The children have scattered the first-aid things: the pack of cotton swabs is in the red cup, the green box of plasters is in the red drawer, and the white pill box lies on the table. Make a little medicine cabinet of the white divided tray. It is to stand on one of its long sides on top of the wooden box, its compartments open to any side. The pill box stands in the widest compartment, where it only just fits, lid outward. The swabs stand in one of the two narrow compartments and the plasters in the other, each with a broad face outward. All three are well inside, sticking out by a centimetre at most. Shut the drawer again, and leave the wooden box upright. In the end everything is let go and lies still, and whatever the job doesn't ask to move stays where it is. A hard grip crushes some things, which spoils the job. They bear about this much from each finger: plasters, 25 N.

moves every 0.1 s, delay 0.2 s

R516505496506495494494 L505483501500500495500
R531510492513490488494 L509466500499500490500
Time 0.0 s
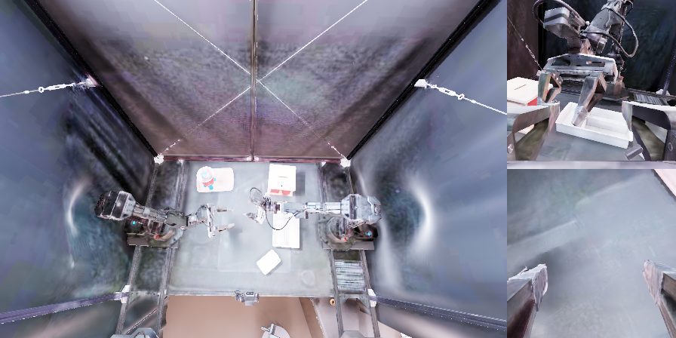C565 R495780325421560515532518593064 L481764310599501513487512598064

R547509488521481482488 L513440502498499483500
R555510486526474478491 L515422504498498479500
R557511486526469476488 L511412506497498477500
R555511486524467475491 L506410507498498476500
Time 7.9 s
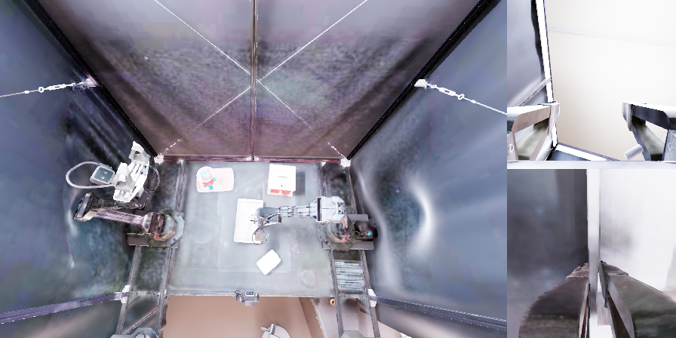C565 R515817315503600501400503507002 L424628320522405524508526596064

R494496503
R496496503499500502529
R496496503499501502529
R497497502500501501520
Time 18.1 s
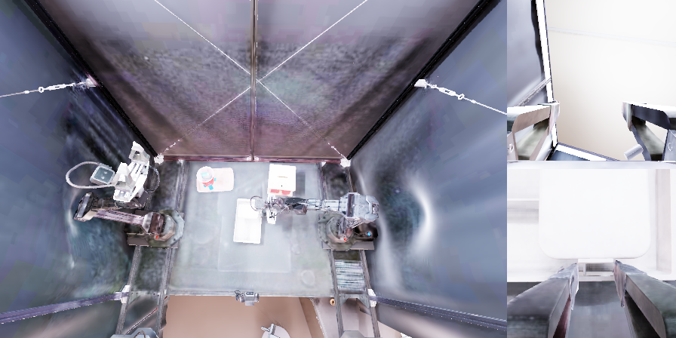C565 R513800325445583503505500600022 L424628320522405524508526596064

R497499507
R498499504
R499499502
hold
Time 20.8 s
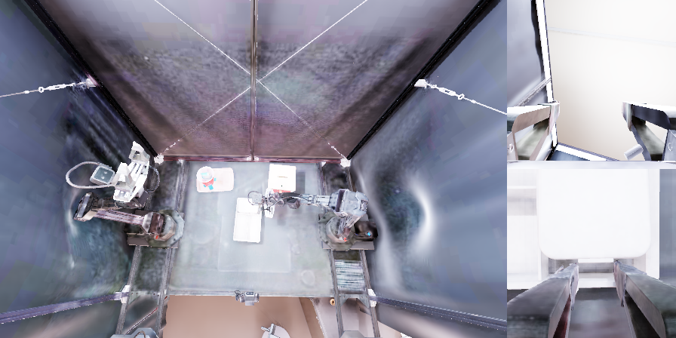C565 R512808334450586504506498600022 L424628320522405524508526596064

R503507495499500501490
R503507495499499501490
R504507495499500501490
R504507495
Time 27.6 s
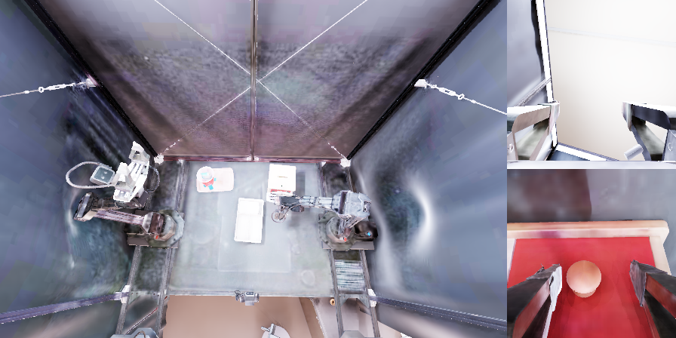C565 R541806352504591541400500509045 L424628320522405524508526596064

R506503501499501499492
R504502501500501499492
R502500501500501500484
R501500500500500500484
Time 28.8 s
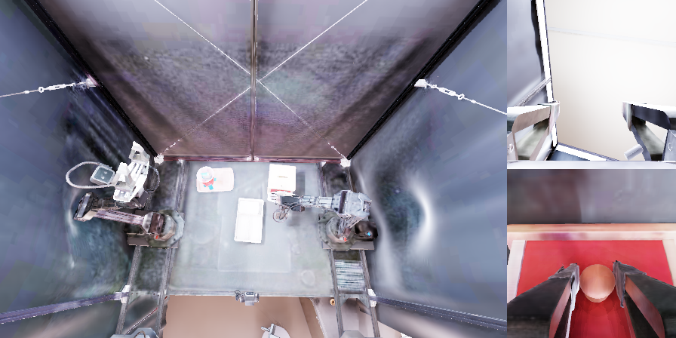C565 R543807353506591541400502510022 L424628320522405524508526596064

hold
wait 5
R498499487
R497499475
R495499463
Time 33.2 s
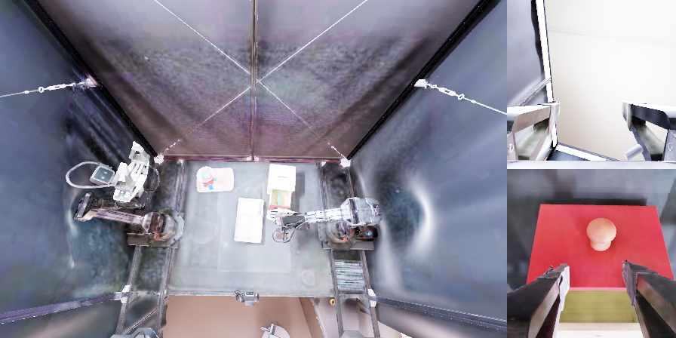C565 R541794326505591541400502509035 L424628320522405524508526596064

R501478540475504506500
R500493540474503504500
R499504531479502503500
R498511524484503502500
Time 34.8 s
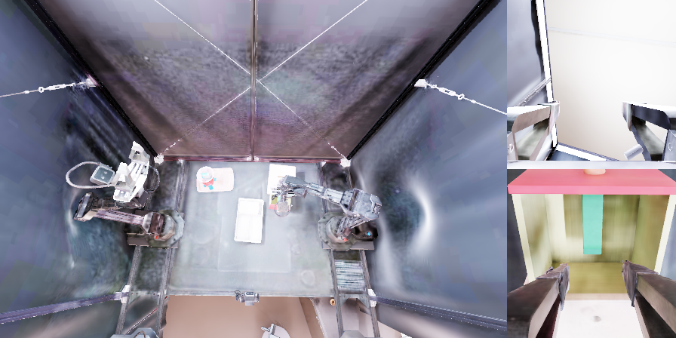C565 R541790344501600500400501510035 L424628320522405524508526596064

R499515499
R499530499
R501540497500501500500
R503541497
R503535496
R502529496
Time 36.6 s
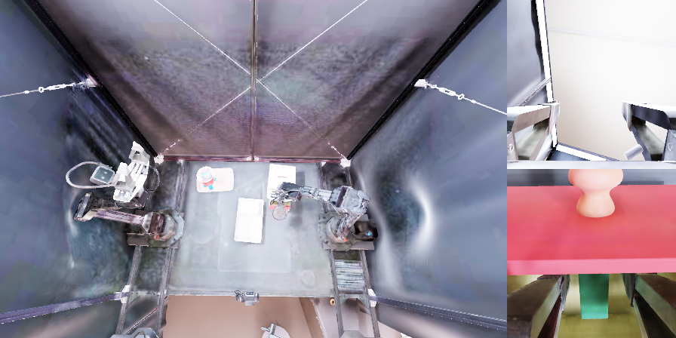C565 R541810344501600500401501512031 L424628320522405524508526596064

R500500500500499500488
R500499500500500500488
R500499500500500500490
R499499500500500500493
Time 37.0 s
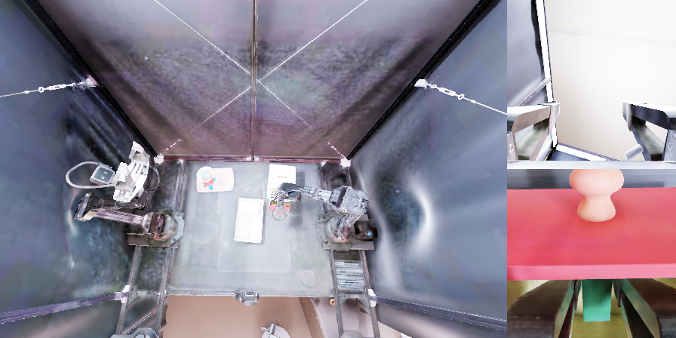C565 R541810343501600500401501512016 L424628320522405524508526596064

R499499500500500500495
R499499500500500500495
R499499500500500500504
hold
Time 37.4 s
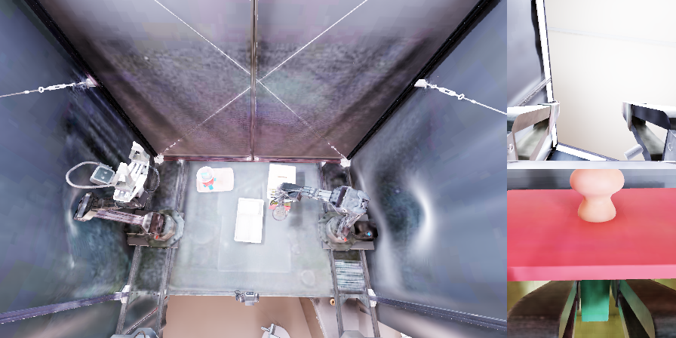C565 R541810343502600500401502512015 L424628320522405524508526596064

hold
hold
hold
R498499501
R499500501
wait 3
R500490499
R500480498
R499465498
R498454499
R499444499
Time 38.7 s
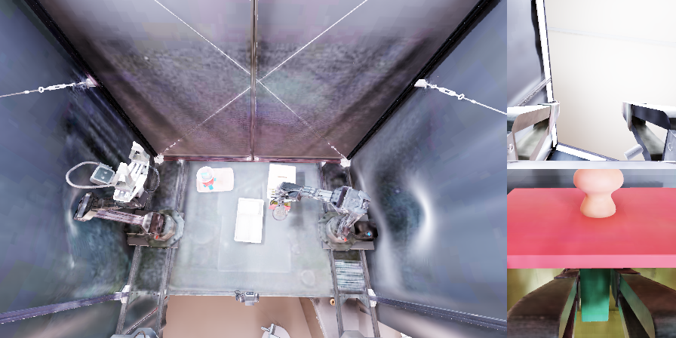C565 R541806343503600499401503511015 L424628320522405524508526596064

R499437500
R497441496
R494447493
R480469476505497508500
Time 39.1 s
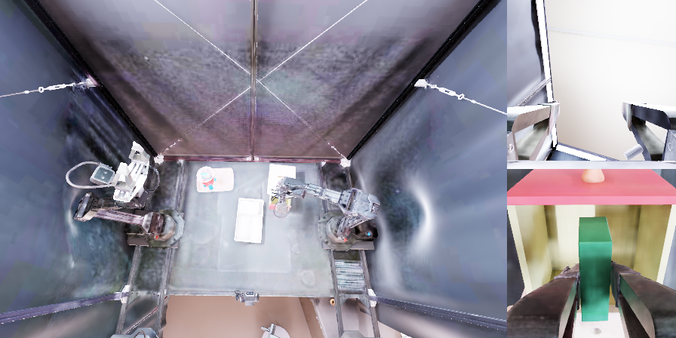C565 R540785342503600500401503511015 L424628320522405524508526596064

R466485462511495515500
R453503448513494524500
R449514441512494529500
R449525442507496531500
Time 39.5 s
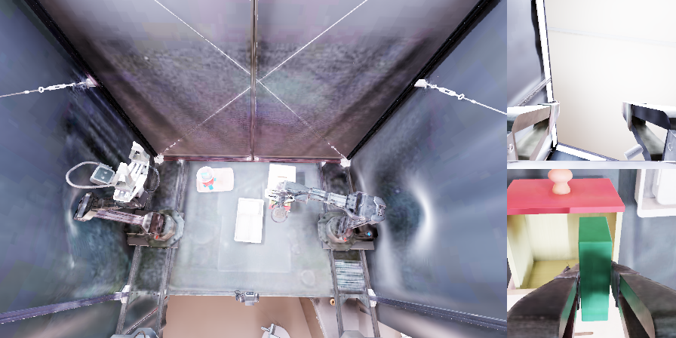C565 R530780332487599510401486507015 L424628320522405524508526596064

R451531443502497530500
R456536449496498525500
R461540453493497519500
R472534466494497512500
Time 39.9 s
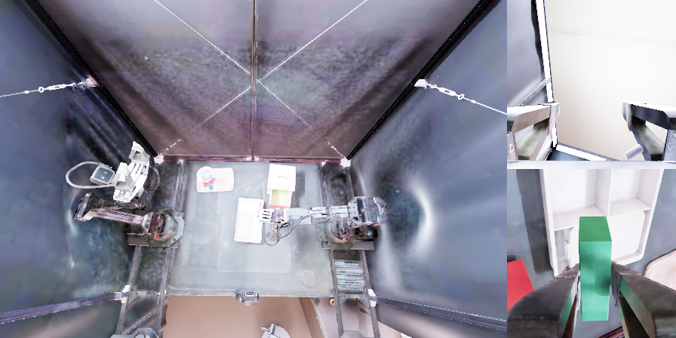C565 R510791309450586511414449504015 L424628320522405524508526596064

R480526474495497507500
R491516486497498503500
R498508494
R500503499
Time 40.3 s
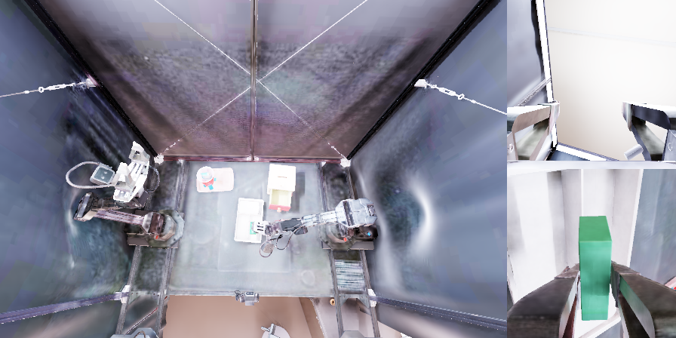C565 R503799301442581505419442504015 L424628320522405524508526596064

R502503499
R502503499
R502502499
R502502499
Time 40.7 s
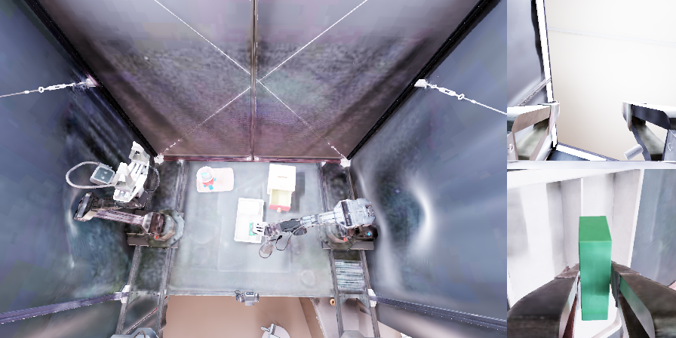C565 R503799301442581505419442504015 L424628320522405524508526596064

R502502500
R501502500
hold
hold
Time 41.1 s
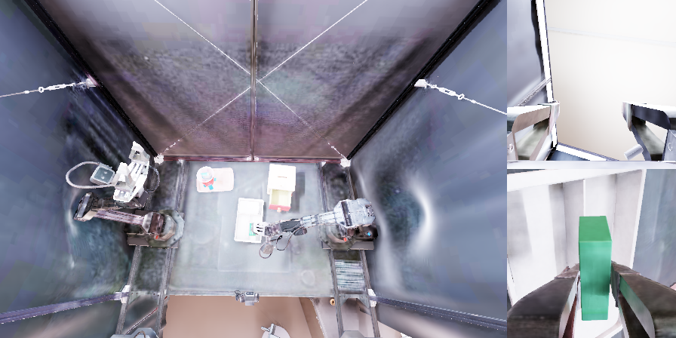C565 R504799301442581505419442505015 L424628320522405524508526596064

R501505497500501500500
R502511495500502500500
R501520495
R500524497
R499521500
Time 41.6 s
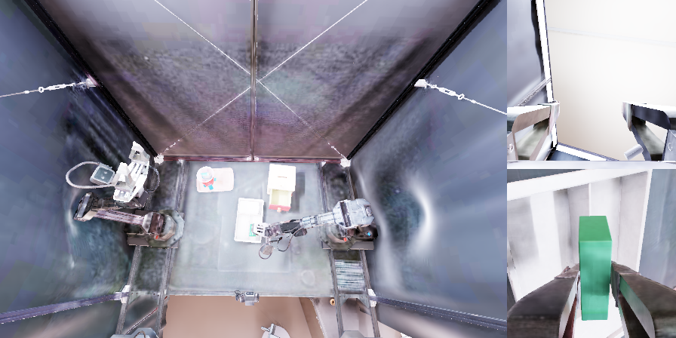C565 R504803300442581506419442507015 L424628320522405524508526596064

R499516501
R499512501
R500511501
R500510502
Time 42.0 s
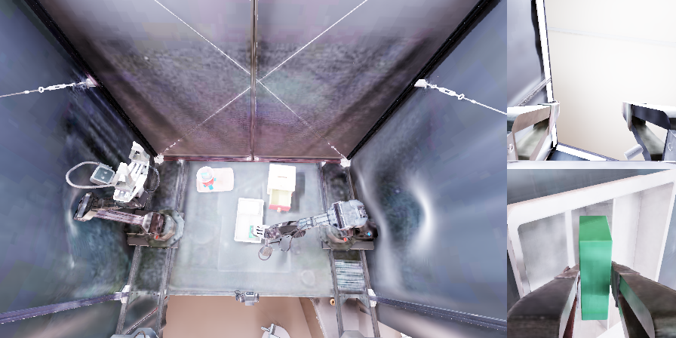C565 R503809299442581506419442507015 L424628320522405524508526596064

R500508502
R500507502
R500507502
R500504502
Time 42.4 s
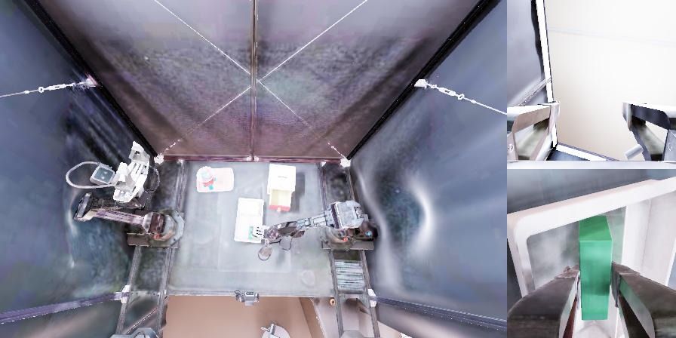C565 R503812299442581506419442507015 L424628320522405524508526596064

R501502502
R501501502
R501501502
R500501502500501500514
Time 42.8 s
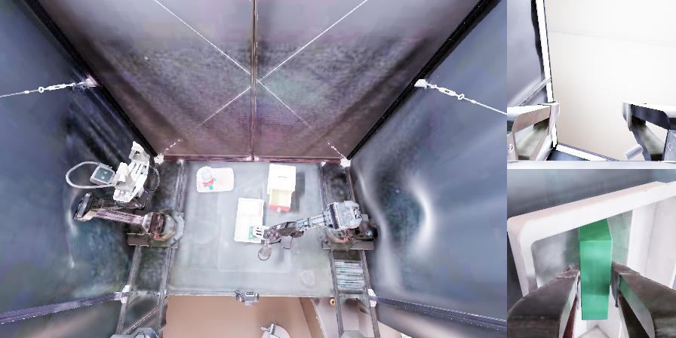C565 R503813299442581506419442506015 L424628320522405524508526596064

R501501502500501500507
R501500502
R502502502
R502502502
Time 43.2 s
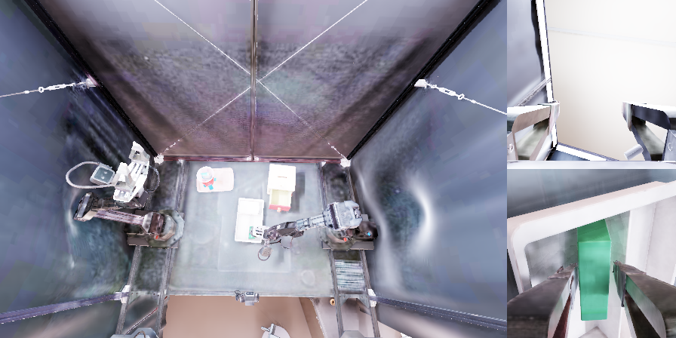C565 R503813299441581506419441507022 L424628320522405524508526596064

R501501502
R502501501501500499500
R503500501501500498500
R503499501
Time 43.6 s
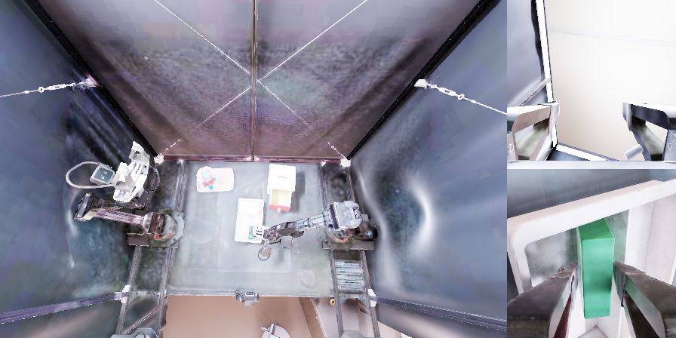C565 R503813299442581506419441507022 L424628320522405524508526596064

R502497501500500498500
R502497501
R501496500499501499500
R500494500
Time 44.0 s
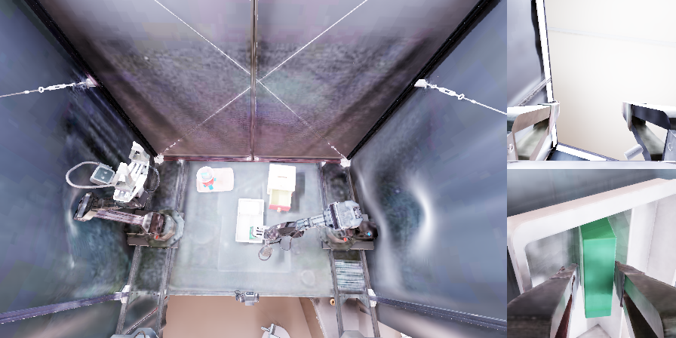C565 R504813299444583506417444505021 L424628320522405524508526596064

R500493500499501499500
R500492500
R500492500499501499500
R499490499
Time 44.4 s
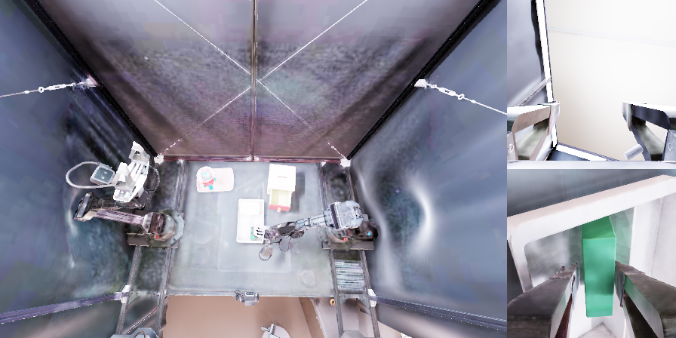C565 R506814299447585506415447506021 L424628320522405524508526596064

R498488499499501499500
R498487500499501499500
R497485499499501499500
R499481499499501500500
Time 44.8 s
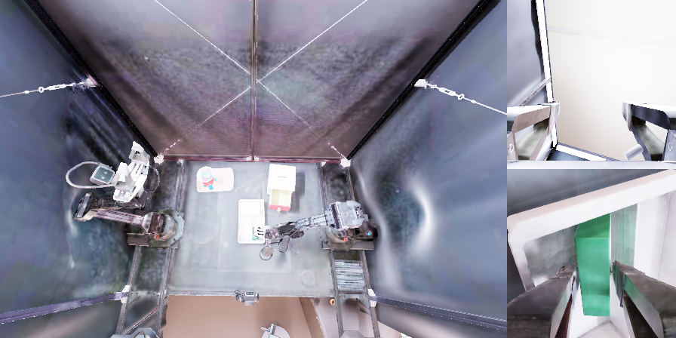C565 R508814299451587506413451506021 L424628320522405524508526596064

R501477498499500499500
R503473497
R503470498499501501500
R499475497499500503500
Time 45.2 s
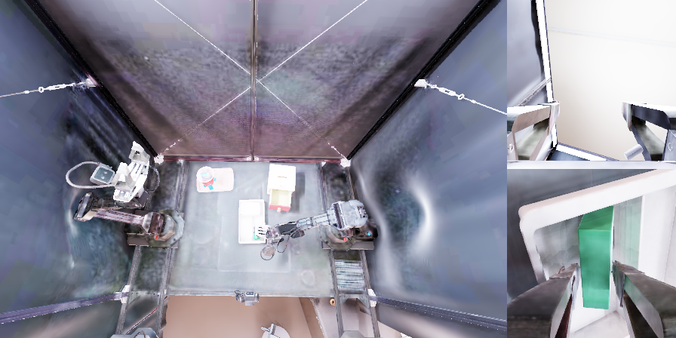C565 R511811300456590506410456506021 L424628320522405524508526596064

R497483497
R495488497
R495490497
R495490497
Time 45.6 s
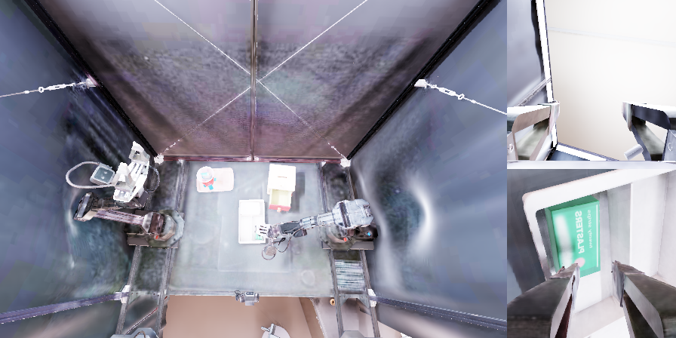C565 R512807300456590506411456507021 L424628320522405524508526596064

R495490497
R495492498
R496495498
R497496499
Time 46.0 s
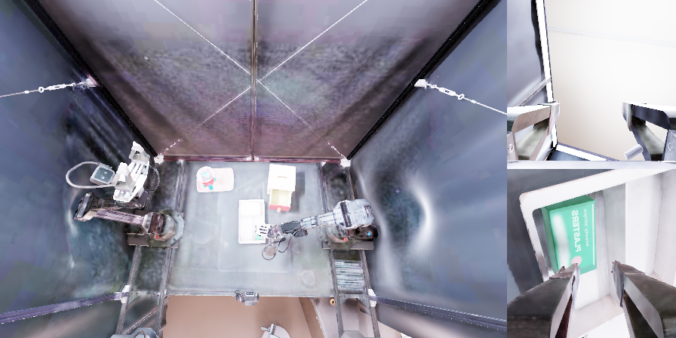C565 R512806299455589505411455507021 L424628320522405524508526596064

R497497499
R498498500
hold
hold
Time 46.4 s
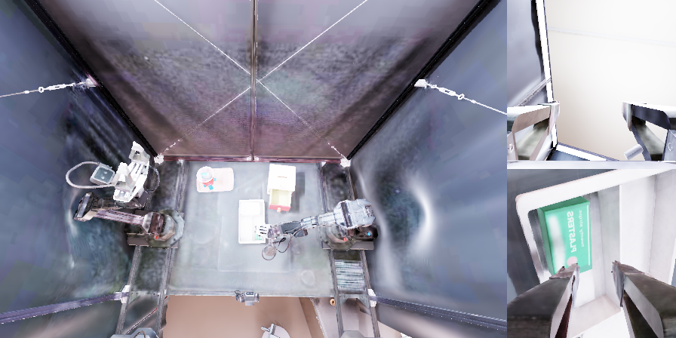C565 R512805299454589505411454507021 L424628320522405524508526596064

hold
R500495500
R500491500
R500488500
R501488500
R503487502
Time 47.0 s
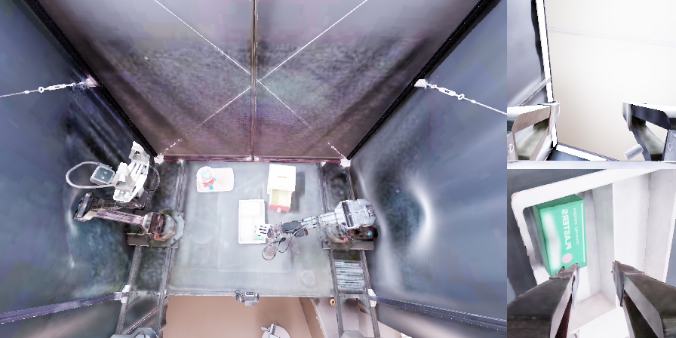C565 R511802299454589505412454507021 L424628320522405524508526596064

R505487504
R517489515503502495509
R527490527508504491509
R543495543518506480520
